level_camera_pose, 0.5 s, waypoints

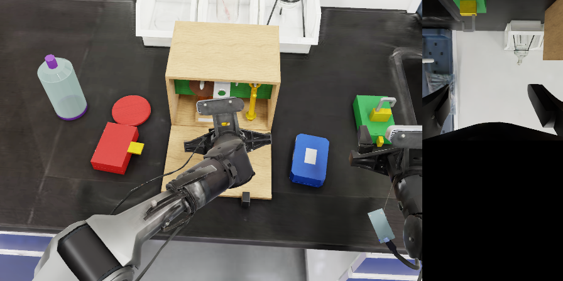R 319 595 422, 8 27 96, -100 1 8, 88. L 29 708 500, 1 68 74, -99 8 -7, 11. Camera 816, 0 82 57, 100 0 0
R580649356508527596400501508088 L507677375501568574401508493011

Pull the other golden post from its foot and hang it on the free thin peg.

L505680376495568573400501492000
